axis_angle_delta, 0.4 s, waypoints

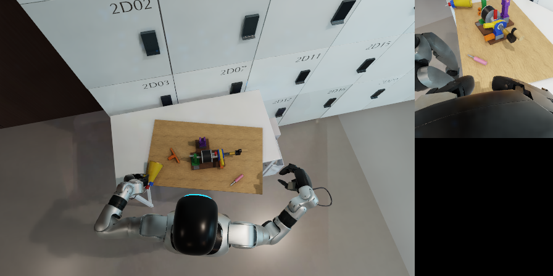R 237 -316 157, 15 80 -58, 97 -22 -6, 22, tips -27 71 135, -27 99 127, -55 42 57. L 213 258 58, 60 -52 -60, 24 84 -49, 12, tips 24 72 126, 29 93 125, 56 43 50. Camera -14 -21 1181, 36 2 -93, 8 -100 1

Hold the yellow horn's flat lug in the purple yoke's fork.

right position: 0.0 0.0 0.0; gripper: 2.8; thumb: 0.0 0.1 0.0; index: 0.0 0.0 0.0
left position: 0.0 -0.4 0.1; rotation: -0.85 -0.26 -0.45 0.9; gripper: 0.0; index: 0.0 0.0 0.0
